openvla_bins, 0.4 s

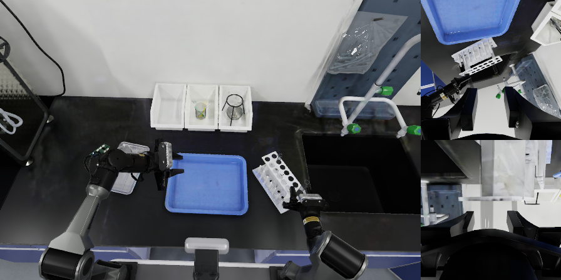R 347 195 985, 1 -64 76, -100 -3 -2, 46. L -103 81 844, 73 10 67, -10 -96 26, 32. Camera 1052, 2 -55 -83

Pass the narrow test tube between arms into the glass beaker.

129 107 96 135 128 128 137 128 128 128 128 128 128 96
